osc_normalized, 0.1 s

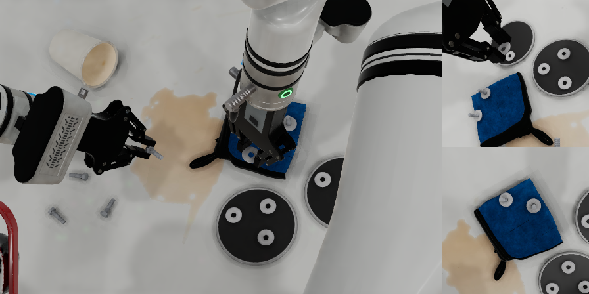R 335 -126 133, -3 21 -98, -69 -71 -14, 20. L 363 18 95, 17 -52 -84, -75 48 -45, 10. Camera -16 -213 871, 43 15 -89, 3 -99 -15

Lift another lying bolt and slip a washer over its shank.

[0.020, 0.058, 0.040, 0.046, 0.005, -0.014, 0.56, -0.024, -0.027, 0.038, -0.095, 0.010, 0.022, 1.00]
